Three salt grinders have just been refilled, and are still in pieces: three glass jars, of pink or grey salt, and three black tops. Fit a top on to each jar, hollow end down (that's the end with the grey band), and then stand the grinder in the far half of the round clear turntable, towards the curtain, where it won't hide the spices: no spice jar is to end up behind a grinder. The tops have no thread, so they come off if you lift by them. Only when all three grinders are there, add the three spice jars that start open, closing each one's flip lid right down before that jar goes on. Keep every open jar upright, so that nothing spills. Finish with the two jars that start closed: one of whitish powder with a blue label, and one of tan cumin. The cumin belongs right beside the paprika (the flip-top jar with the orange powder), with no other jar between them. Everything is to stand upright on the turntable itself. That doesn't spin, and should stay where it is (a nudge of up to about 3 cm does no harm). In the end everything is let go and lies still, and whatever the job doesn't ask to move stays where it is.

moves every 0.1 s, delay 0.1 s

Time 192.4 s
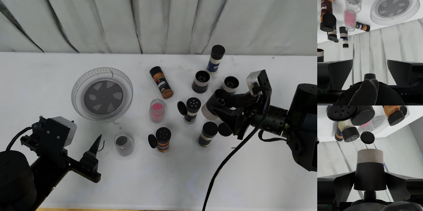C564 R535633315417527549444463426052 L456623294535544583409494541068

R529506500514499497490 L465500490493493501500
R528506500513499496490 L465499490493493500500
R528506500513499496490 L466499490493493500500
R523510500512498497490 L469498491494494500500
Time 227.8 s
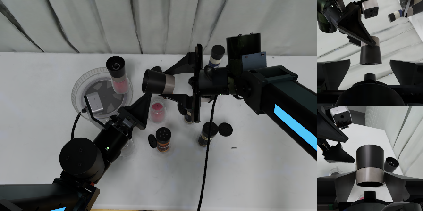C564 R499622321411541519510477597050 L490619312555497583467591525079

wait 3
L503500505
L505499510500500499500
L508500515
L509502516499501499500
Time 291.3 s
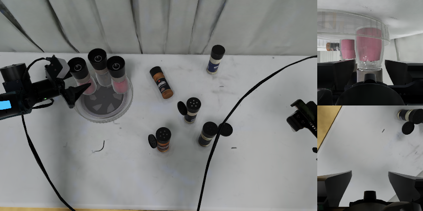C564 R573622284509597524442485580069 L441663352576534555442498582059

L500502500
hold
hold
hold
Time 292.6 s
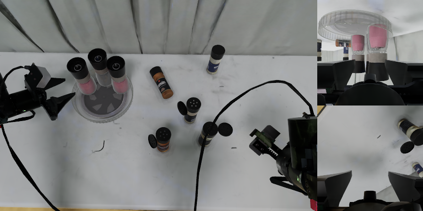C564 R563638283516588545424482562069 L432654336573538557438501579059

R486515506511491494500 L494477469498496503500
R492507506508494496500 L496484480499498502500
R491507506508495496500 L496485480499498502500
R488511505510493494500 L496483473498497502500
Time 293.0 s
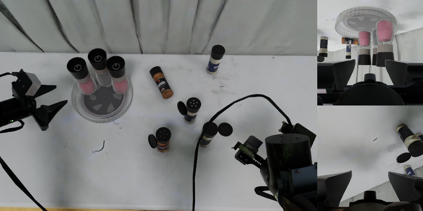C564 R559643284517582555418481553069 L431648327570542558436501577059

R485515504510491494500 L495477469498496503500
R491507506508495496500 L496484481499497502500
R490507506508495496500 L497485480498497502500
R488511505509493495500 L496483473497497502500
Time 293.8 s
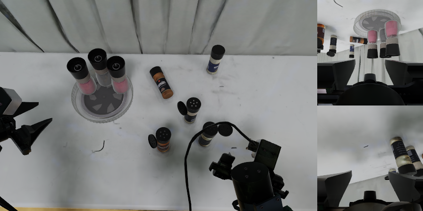C564 R550655285515569571407485535069 L428635308562550560430501571059

R484512506510491494500 L496477467497496503500
R489504507508495497500 L498485478498497502500
R488499511509495497500 L498486478498498501500
R486502513510493495500 L497484473498497502500
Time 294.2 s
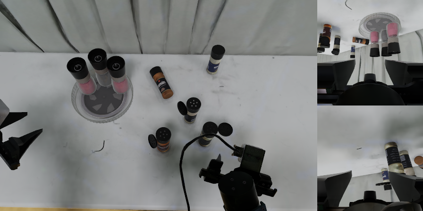C564 R546659287513562577404489526069 L427629299558553561427501568059

R484504512510492495500 L497480469498497502500
R488499510509494497500 L499486478498498502500
R487496513509494497500 L500490483498498501500
R487497514508494496500 L499490486
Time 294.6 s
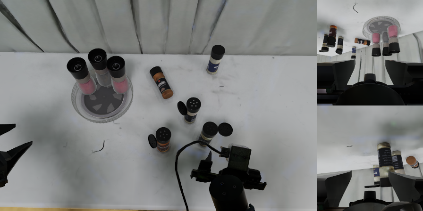C564 R541661290510554583402493516069 L426623290555556562425501566059

R486497514508493496500 L499490487499499501500
R489496512507494497500 L500492490
R490496509506495498500 L500492493
R491497507504496498500 L499494496
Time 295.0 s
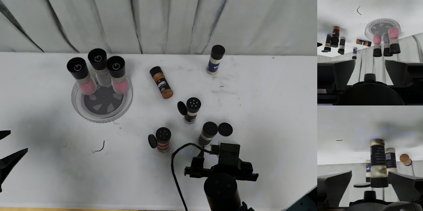C564 R537661295506547588400497509069 L425621286554558561424502565059

R492498506504496498500 L500494498
R493498506504497498500 L500495499
R493498505504497498500 L500495500
R494498505503497499500 L500495500
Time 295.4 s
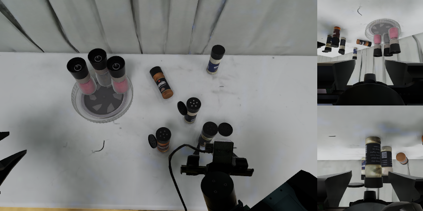C564 R534661297504544590400500505069 L425621286554558561424502565059

R496498503 L500495500
R498498501 L500497500
hold
hold
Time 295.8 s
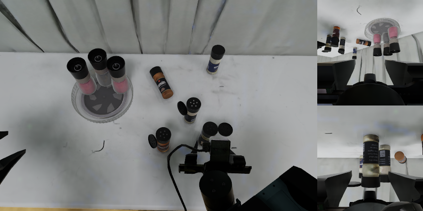C564 R534661298504543590400501504069 L425620286554558562424501565059

hold
hold
hold
hold
hold
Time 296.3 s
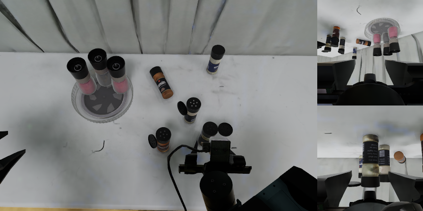C564 R534661298503543590400500503069 L425620286554558562424501565059

hold
R500504507
R500507513
R499507515
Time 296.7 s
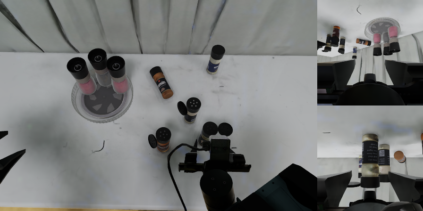C564 R534662301503543590400500504069 L425620286554557562424501565059

R499504509
R500503507
R500504507
R500504507
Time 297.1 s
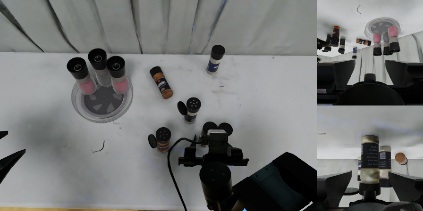C564 R534664304503543590400500503069 L425620286554557562424501565059

R500503507
R500503506
R500503506
R500503506
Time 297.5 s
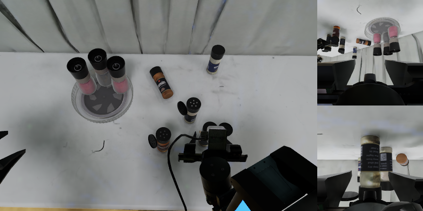C564 R534665307503543590400500503069 L425620286554557562424501565059

R500502504500500500460
R499501501500500500460
R500501500500500500465
R500500500500500500483
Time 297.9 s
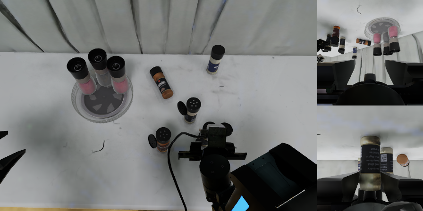C564 R534666308503543590400500503037 L425620286554557562424501565059

R499500500500500500483
R500500500500500500483
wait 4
R500493500 L504502504500502500460
R500486500 L509503507501505499460
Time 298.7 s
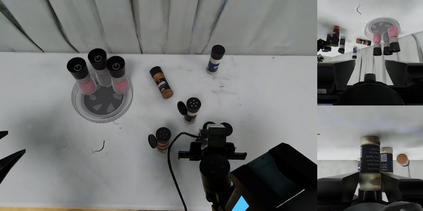C564 R534665307503543590400500503037 L426620286554557562424501565045

R496476500500495500490 L519508515501510497460
R493471500500491500490 L525510521502515497474
R495480500500492499490 L518507517502511498489
R492482500499489499490 L518506517503511498500
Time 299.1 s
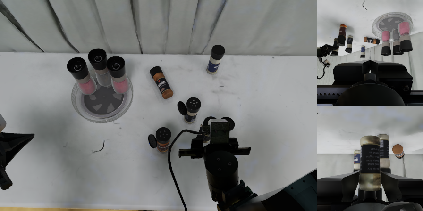C564 R532655308496541591400499496037 L434624291565554553435504576000

R489478500499484499490 L523509520503514497500
R490480501500487500490 L520508517503512498500
R489480500500486499490 L520508517503513498500
R487476499499483499490 L524509521504515497500
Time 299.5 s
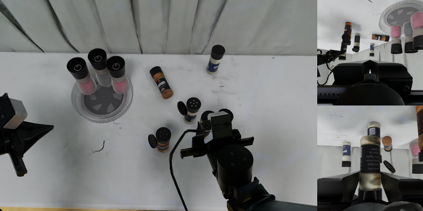C564 R529648308482543588402500480037 L441626298574551544447504585000

R489478501500486500490 L521508515503513497500
R487478500500485500490 L521508515503513497500
R487476499500482499490 L524510519503515497500
R488478501501485500490 L521510514501512498500
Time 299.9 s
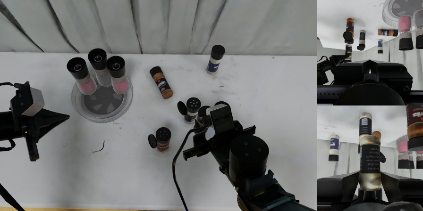C564 R525638308465543583408500461037 L449630305583546531464503593000

R487477501500485500490 L521510513501512497500
R487475499499483499490 L524511518502515496500
R489477500501486500490 L521511513501513497500
R486479499501485500490 L522510511501513497500
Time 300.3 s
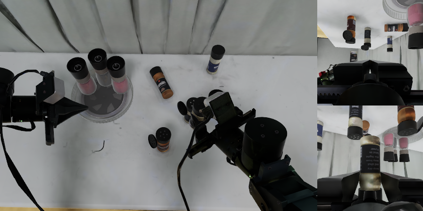C564 R521629309450542576417500445037 L458634311589542517480502598000

R483479499500482500490 L524511516501515496500
R485479500501485501490 L520511511500512497500
R482483499501484500490 L517510504499510498500
R476484499500481500490 L514507507500508498500
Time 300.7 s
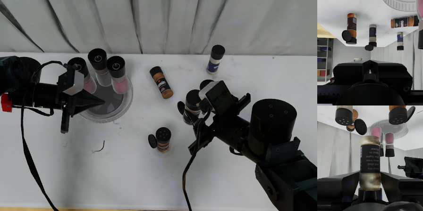C564 R516624309437543565428500430037 L465636317592539504495500600000

R469485499501477501490 L509507504499506498500
R465490498501476501490 L504505499498503499500
R463498497500476500490 L503503497
R463501497500477500490 L501504498
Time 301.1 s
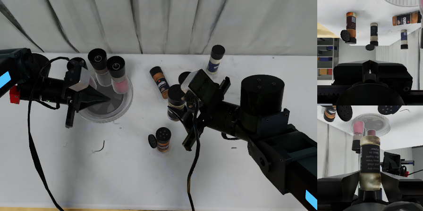C564 R503621310422544544450499413037 L467637319593538500500500600000

R466507497500477501490 L501504498
R468510497501477501490 L501504498
R472517497501476501490 L501503498
R475521496501476501490 L501502499
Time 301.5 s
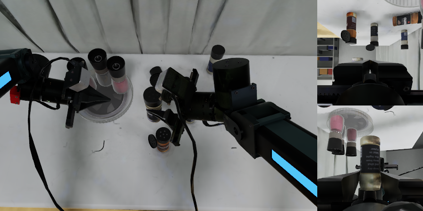C564 R491626310413544521476499403037 L467637318593537500500501600000

R478525495500476502490
R479524494500478502490
R486515493500484502490
R488511494500487502490
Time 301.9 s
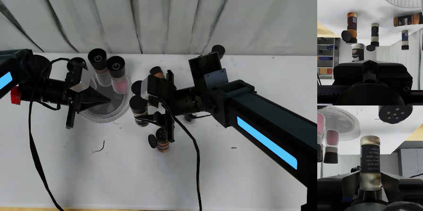C564 R484637310411545499501498400037 L467638318593537499500501600000

R489509496500487503490
R489510495499488502490
R491508494498490502490
R493505495499492502490
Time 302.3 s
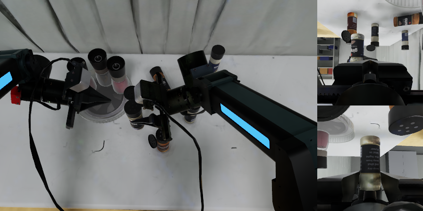C564 R481642310412545488513499401037 L467638318593537499500501600000

R494503495499493503490
R494503495498493503490
R494502496498493503490
R494503495498494502490
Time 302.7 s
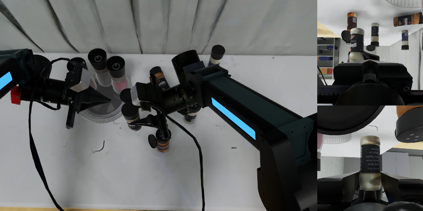C564 R479645310412545482521500402037 L467638318593537499500501600000

R495502495498495502490
R496499495497496503490
R497497496497498503490
R498496496497499503490
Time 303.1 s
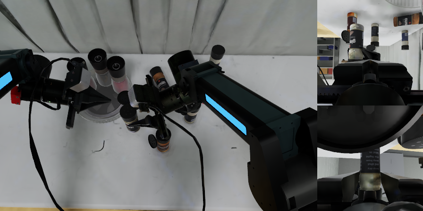C564 R478646309413545478524500403037 L467638318593537499500501600000

R498496497498499502490
R498495497498499502490
R498495497498499502490
R498496497
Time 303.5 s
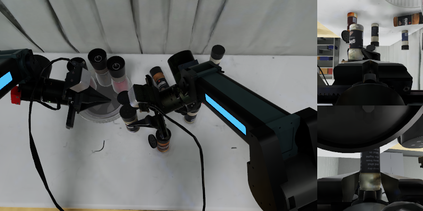C564 R478646309413544478525500403037 L467638318593537499500501600000

R499498498
hold
hold
hold
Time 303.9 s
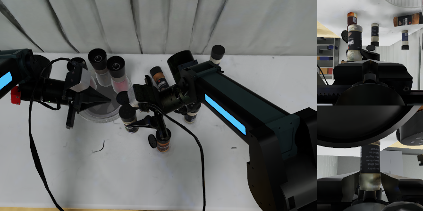C564 R478645309413543477525499403037 L467638318593537499500501600000

hold
L503501500
L506501499
L513501500
L519499501
L518494503
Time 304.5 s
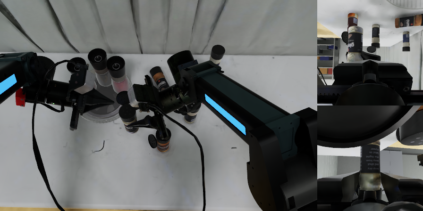C564 R478645309413543477525499403037 L471639317593538498501502600000

L515490503
L508485504
L505480505
L502476505
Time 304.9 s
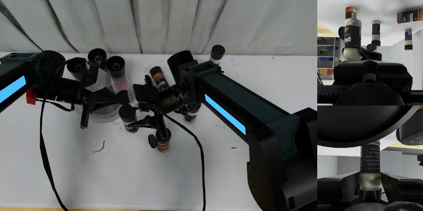C564 R478645309413543477525499403037 L476636319592538499501502600000

L501474503
L502475497
L503477493
L504481488500500501500
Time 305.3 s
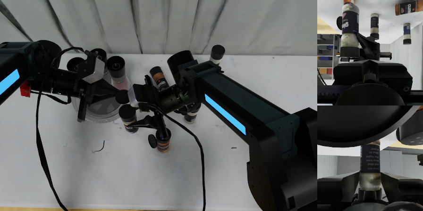C564 R478645309413543477525499403037 L476628319592538499500501600000

L505486484500500503500
L505494481500499504500
L505500482501499505500
L504505486502499506500
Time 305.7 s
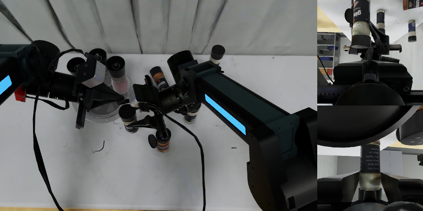C564 R478645309413543477525499403037 L478625311591541498501502600000

L503507489502500506500
L501507493502500505500
L500507496501499503500
L499506499
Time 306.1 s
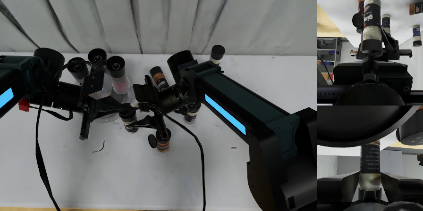C564 R478645309413543477525499403037 L480628307589546498501503600000

L499504501
L499504502
L499506502
L499505502
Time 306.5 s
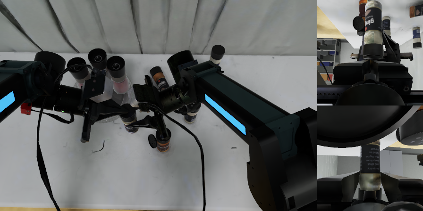C564 R478645309413543477525499403037 L480630307589546499500502600000

L499506502
L499507501
L499506501
R499498500 L498505501
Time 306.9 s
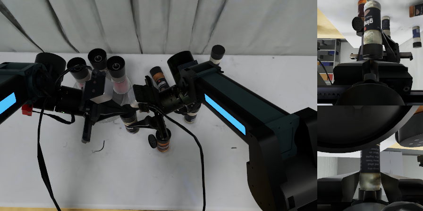C564 R478646308413544477525498403037 L480630307589545499501501600000

R499497500 L498505501
R499498500 L498505501
R499498500 L498505501
R499498500 L498505501501500503500
R499498500 L498504501
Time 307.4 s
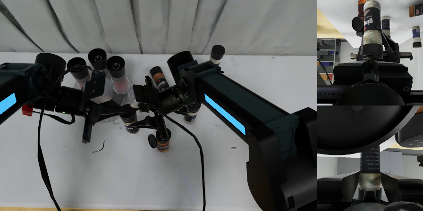C564 R478646308413544477525498403037 L480630307590545499500501600000

R499498500 L499503501
R499498500 L499503501
R500498500 L499503500
R500497500 L499503500
R499497500 L499502500
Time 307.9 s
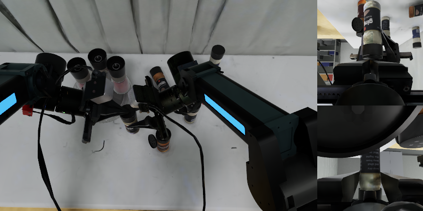C564 R478646308413544477525498403037 L480631307589545499501501600000

R500497500 L499502500
R500497500 L499502500
R499498500 L499497500
R499498500 L499491500500499502500
R499498499 L500490500499494505540
L500489501498490508540
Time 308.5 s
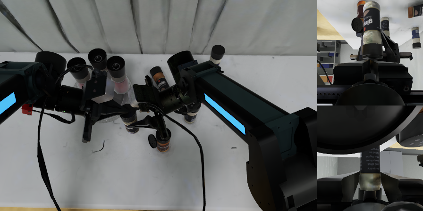C564 R478645308413542476526498403037 L479630307587549502498500600011

L502489501497487508540
R502503502 L504489500496486507534
R502505502 L506488500497486506521
R503509501500501496490 L507482502499487505508
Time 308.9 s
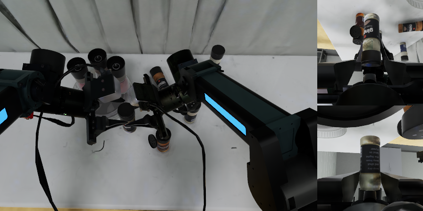C564 R477643308411540476526500404037 L478630307574565514479502598063

R503509501500501496490 L508485501499489503500
R503508501500501497490 L508490500499491502500
R502506500 L508497499499495499500
R501504500 L508498500500499496500
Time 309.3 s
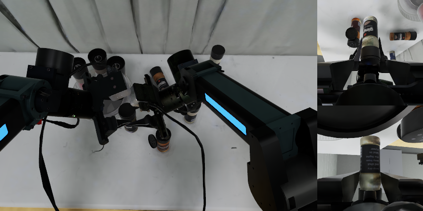C564 R478645308412542477526499403037 L479631308564574523466501594064

L508498500501501494500
L510497499501502494500
L510495498501503494500
L509495499501503494500
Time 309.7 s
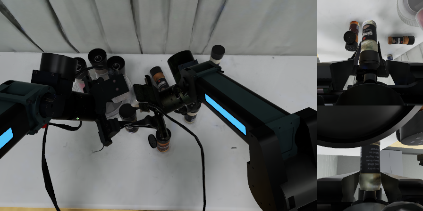C564 R478645309412542477525499403037 L479633308563574524464501593064

L509496499501503494500
L509498498501503494500
L509495498501503493500
L509492499501503493460
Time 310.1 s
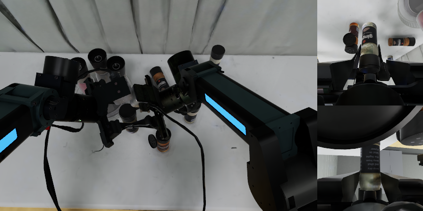C564 R478645309412542477525499403037 L479636308563574524464501593064

L509490499501503493460
L509489498501503493469
L509489499501503494480
L509489499501503494479
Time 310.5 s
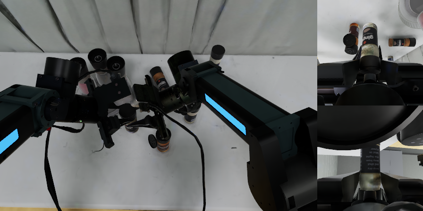C564 R478645309412543477525500403037 L479636308563574524464501593040

L508489498501503494480
L508490498501503494490
L508490498501503494490
L508491498501503495490
L508492499501503495490
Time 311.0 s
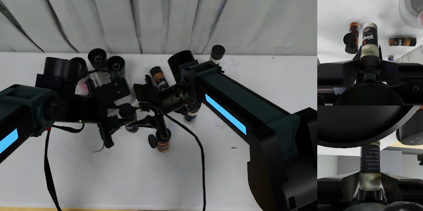C564 R478645309412542477525499403037 L479636308564573523464502593040

L506493499501502496490
L505493499501502496490
L505494499501502497490
R500502500 L505495499501501497490
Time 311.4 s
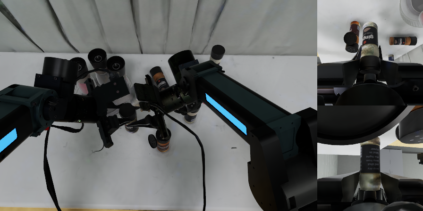C564 R478644309412541477525499403037 L479635308565572523464502593040

R500502500 L505495499
R500503500 L504496500
R499504500 L504497499
R499504500 L504498499
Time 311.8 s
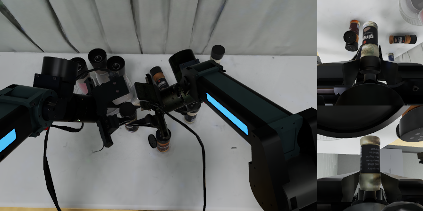C564 R478644309412541477525499403037 L480635308566572524465501594040

R499505499 L503498499
R499505499 L503498499
R499505499 L503499498
R499505499500500498518 L503499498
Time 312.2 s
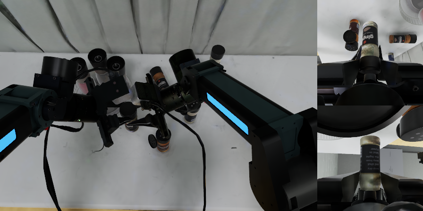C564 R478643309412541477525499403037 L480635309566571524465501594040

R499505499500500498518 L503499499
R499505499500500498512 L499502499
R501498501 L483518504498494511490
R501498502 L482519505498494511490
